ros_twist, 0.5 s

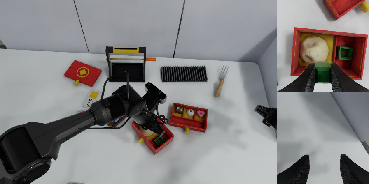R 300 -449 169, 40 -17 -90, -51 -86 -7, 40. L 305 -56 119, 16 -24 -96, -69 -72 7, 20. Camera 11 -37 827, 50 2 -87, 5 -100 0

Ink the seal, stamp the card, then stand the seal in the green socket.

right_twist: {linear: {x: -0.008, y: -0.022, z: -0.002}, angular: {x: -0.07, y: -0.03, z: 0.01}}
right_gripper: {position: 0.041}
left_twist: {linear: {x: -0.034, y: -0.047, z: -0.007}, angular: {x: 0.00, y: 0.03, z: -0.09}}
left_gripper: {position: 0.000}
